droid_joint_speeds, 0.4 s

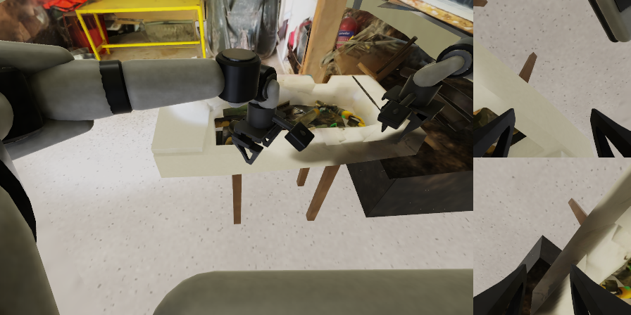R joints -35 72 -22 -107 -14 -24 -90, 495 -318 -12, 1 0 -100, 78 63 1, 37. L joints -67 36 -69 -115 -18 32 -84, 450 9 -29, 0 0 -100, -80 60 0, 69. Torso joints 320. Base. Camera 64 59 352, 69 0 -72, -1 -100 0

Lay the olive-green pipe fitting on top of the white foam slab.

[0.00, 0.00, 0.00, 0.00, 0.00, 0.00, 0.00, 0.58, 0.00, 0.00, 0.00, 0.00, 0.00, 0.00, 0.00, 0.23, 0.000, 0.049, 0.006, 0.000]
